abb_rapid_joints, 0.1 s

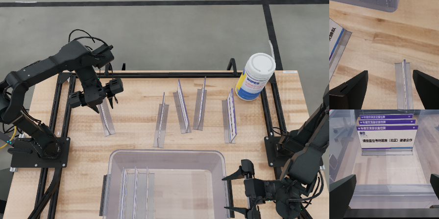R joints 58 71 40 -11 49 36, -188 -181 188, 2 88 -47, 100 -2 0, 80. L joints 43 88 76 -83 27 120, 111 229 192, -39 -25 -89, -28 95 -14, 49. Camera -312 16 1037, 44 0 -90, -1 -100 0
T_ROB_R: MoveAbsJ [58.2,71.5,39.6,-11.3,48.8,36.2], vmax, fine, tool0;
T_ROB_R: g_MoveTo 79.8;
T_ROB_L: MoveAbsJ [43.0,88.4,75.7,-82.8,27.2,120.3], vmax, fine, tool0;
T_ROB_L: g_MoveTo 49.2;

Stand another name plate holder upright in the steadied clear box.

T_ROB_R: MoveAbsJ [57.8,72.1,40.5,-14.4,47.2,36.3], vmax, fine, tool0;
T_ROB_L: MoveAbsJ [47.9,90.0,75.3,-82.6,26.6,124.5], vmax, fine, tool0;
T_ROB_L: g_MoveTo 50.3;
